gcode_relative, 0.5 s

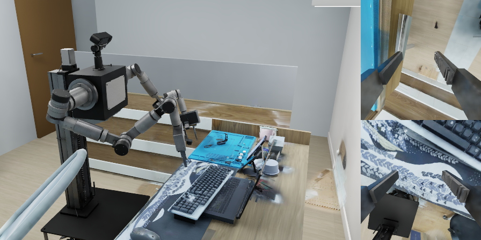R 598 -171 103, 20 6 -98, 27 -96 -1, 67. L 521 314 3, 31 -4 -95, -94 -15 -30, 49. Base. Camera 930 -1493 809, -24 91 -34, 97 26 0

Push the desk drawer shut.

T1 G91 G1 X0.0 Y0.0 Z0.0 A0.0 B0.0 C0.0 S66.9
T2 G91 G1 X-0.5 Y-0.3 Z3.7 A-0.2 B-0.2 C-0.1 S49.9
